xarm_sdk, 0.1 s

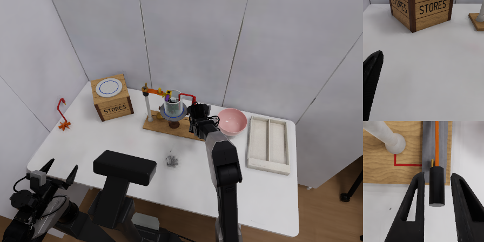R 459 -150 101, 59 0 -80, 0 -100 0, 22. L 124 331 165, 100 -1 -3, -1 -100 -2, 98. Camera -138 -195 965, 57 14 -81, 24 -97 0
right.set_servo_cartesian([459.0, -150.2, 101.0, -179.9, -36.4, -0.2])
right.set_gripper_position(195)
left.set_servo_cartesian([123.6, 331.2, 164.8, -148.8, -87.9, -31.7])
left.set_gripper_position(850)

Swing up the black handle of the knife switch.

right.set_servo_cartesian([451.6, -150.6, 91.9, -179.9, -43.4, -0.4])
right.set_gripper_position(191)
